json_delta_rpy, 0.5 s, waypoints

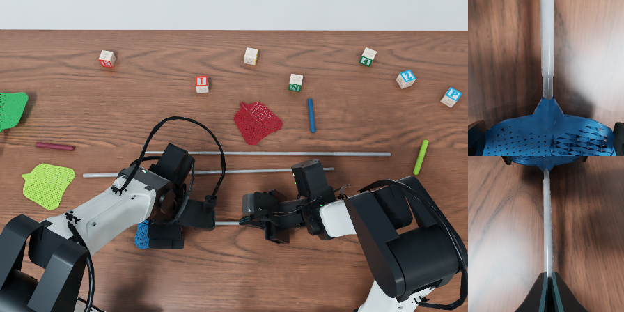R 231 -24 26, 0 86 -51, 100 0 0, 6. L 228 128 30, 2 -6 -100, -100 1 -2, 87. Camera 3 -16 893, 41 2 -91, 1 -100 -2

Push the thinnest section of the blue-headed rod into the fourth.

{"right": {"position": {"x": -1.8, "y": 2.0, "z": -3.2}, "rotation": {"roll": 0.0, "pitch": 0.1, "yaw": 0.6}, "grip": 0.00}, "left": {"position": {"x": 1.2, "y": 2.2, "z": 8.4}, "rotation": {"roll": -0.6, "pitch": -0.1, "yaw": 0.0}, "grip": 1.00}}
